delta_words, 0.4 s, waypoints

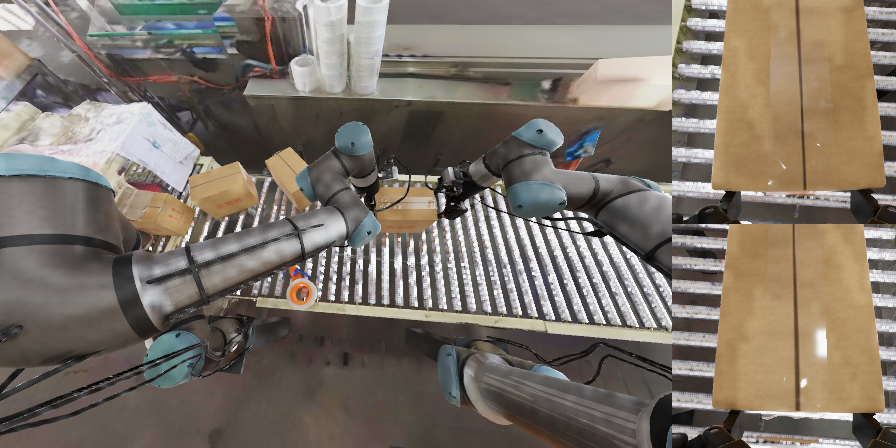R 321 596 319, -27 96 1, 2 -1 100, 88. L 107 597 325, 26 96 -1, -3 0 -100, 88. Camera 740, -3 92 39, 100 4 0

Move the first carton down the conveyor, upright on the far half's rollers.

R right 31 up 2 away 8 tipaway 0 L right 46 up 6 away 9 cw 1 tipright 1
